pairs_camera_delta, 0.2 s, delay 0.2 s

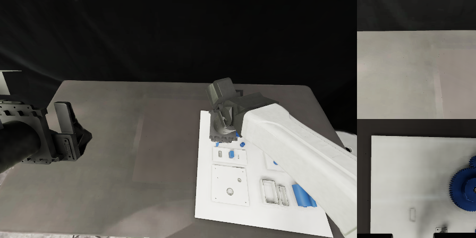R 136 76 519, 10 19 98, 99 7 -11, 7. L -233 40 324, 3 -34 94, 100 3 -3, 74. Camera 533, 0 -52 -85

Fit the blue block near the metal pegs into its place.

R: position x=+8 y=+20 z=-25 rotation rx=-1.5 ry=+2.8 rz=-2.0 grip=-7 | L: position x=+0 y=+0 z=+0 rotation rx=-0.1 ry=+0.0 rz=+0.0
